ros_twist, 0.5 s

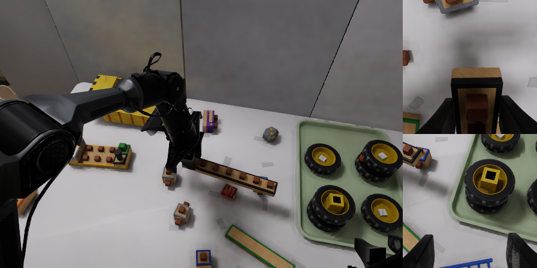R 196 -242 215, 68 22 -70, 31 -95 0, 51. L 359 99 100, -4 -24 -97, 99 -12 -1, 31. Camera -20 -9 693, 61 14 -78, 22 -97 0

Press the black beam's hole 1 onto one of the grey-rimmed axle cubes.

right_twist: {linear: {x: 0.000, y: 0.000, z: 0.000}, angular: {x: 0.00, y: 0.00, z: 0.00}}
right_gripper: {position: 0.051}
left_twist: {linear: {x: -0.124, y: -0.018, z: 0.018}, angular: {x: -0.01, y: 0.00, z: -0.04}}
left_gripper: {position: 0.000}
